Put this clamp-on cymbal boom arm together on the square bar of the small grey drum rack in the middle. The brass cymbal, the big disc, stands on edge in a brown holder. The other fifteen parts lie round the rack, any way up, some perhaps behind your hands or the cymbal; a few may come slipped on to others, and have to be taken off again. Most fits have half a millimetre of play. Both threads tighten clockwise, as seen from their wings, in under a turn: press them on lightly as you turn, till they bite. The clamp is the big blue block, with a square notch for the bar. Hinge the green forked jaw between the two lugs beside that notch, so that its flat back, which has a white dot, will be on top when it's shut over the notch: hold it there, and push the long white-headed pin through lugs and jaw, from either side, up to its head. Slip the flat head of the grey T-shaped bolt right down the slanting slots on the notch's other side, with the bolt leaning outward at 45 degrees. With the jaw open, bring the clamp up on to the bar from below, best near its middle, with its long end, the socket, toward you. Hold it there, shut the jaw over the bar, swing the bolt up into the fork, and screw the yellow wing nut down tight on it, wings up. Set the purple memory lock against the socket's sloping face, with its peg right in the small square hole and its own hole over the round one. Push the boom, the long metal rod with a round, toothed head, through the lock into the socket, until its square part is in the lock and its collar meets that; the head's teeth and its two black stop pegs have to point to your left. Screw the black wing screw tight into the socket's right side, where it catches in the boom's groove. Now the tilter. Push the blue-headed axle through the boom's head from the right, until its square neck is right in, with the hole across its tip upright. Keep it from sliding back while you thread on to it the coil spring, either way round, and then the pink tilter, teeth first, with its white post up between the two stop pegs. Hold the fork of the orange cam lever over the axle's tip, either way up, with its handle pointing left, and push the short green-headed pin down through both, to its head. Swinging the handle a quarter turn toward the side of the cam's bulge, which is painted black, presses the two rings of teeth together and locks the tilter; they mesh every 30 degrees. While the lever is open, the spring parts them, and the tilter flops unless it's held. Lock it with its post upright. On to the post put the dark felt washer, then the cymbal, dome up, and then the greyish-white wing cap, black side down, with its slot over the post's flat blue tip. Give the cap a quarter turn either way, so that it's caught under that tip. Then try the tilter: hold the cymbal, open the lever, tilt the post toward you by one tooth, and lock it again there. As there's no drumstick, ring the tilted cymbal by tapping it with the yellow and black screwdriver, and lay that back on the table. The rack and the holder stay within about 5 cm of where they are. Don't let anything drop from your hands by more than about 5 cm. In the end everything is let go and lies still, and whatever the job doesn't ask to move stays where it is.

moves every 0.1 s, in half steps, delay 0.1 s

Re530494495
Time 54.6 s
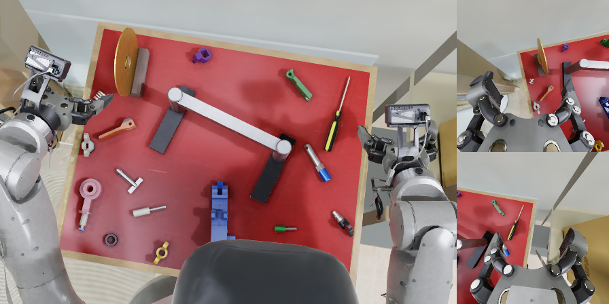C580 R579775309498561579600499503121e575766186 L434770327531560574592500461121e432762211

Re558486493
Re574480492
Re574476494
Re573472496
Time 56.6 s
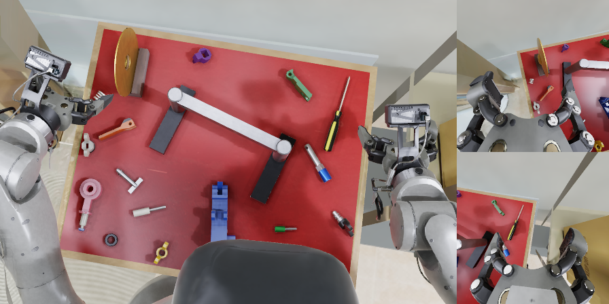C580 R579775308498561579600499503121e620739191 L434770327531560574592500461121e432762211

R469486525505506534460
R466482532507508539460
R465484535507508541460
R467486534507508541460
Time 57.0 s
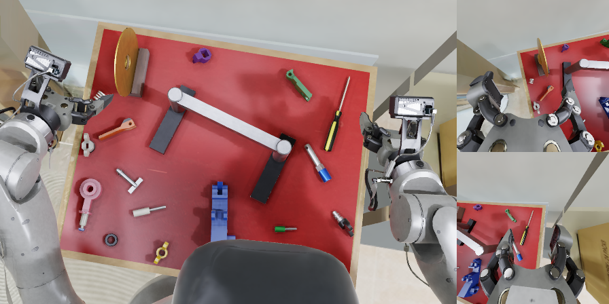C580 R572773313488557581598521500072e615744192 L434770327531560574592500461121e432762211

R467484534507508541461
R472484533505508540476
R477484534505510540489
R486480536505514540500
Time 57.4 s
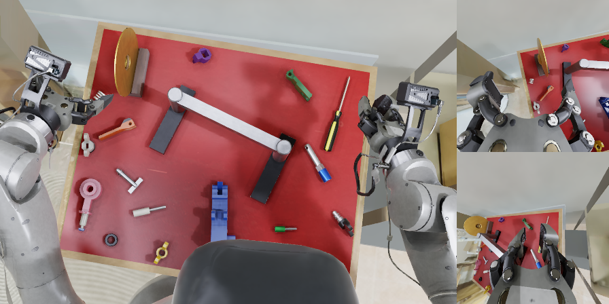C580 R566770320477548584588548496027e606752193 L434770327531560574592500461121e432762211

R489480535505516540500
R496480536504516538500
R500482535502518538500
R504482534502518538500
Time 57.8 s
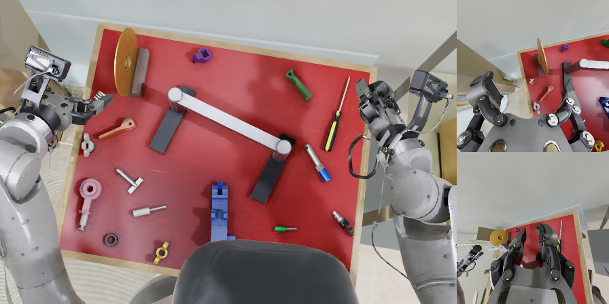C580 R564766326474539588571570490026e597759196 L434770327531560574592500461121e432762211

R504482534502518538500
R507488531500520539500
R507490531498520537500
R508496529496520538500
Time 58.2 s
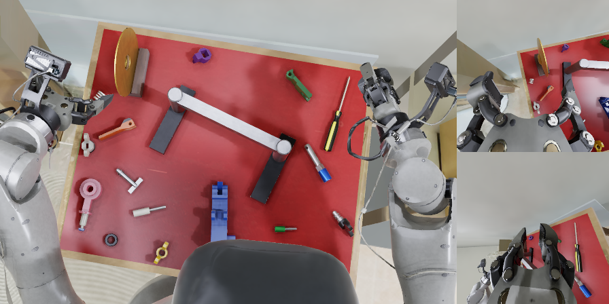C580 R565763333476532592549586482026e586763199 L434770327531560574592500461121e432762211

R510498528496522536500
R514506526494522536500
R514508526492522537500
R515512523491522535500
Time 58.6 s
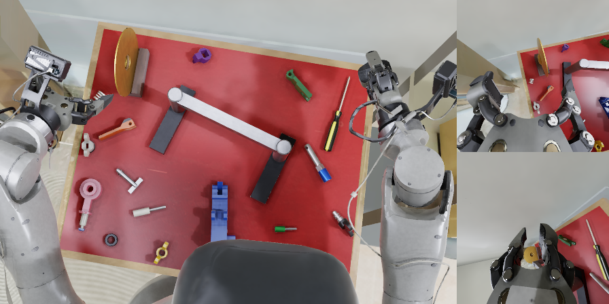C580 R567763338482531593523594473026e575766203 L434770327531560574592500461121e432762211

R513512524491522535500
R513518520489522535500
R510518518487522534500
R505524513485522532500
